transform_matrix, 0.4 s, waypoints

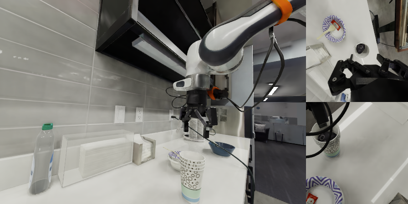R 518 67 218, 2 0 -100, -97 24 -2, 89. Camera 316 453 299, 76 -65 8, -65 -75 6
matrix: -0.240 -0.971 0.020 0.518 -0.971 0.240 0.002 0.067 -0.007 -0.019 -1.000 0.218; gripper: 0.089

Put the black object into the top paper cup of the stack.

matrix: -0.240 -0.971 0.002 0.513 -0.971 0.240 -0.002 0.067 0.001 -0.002 -1.000 0.227
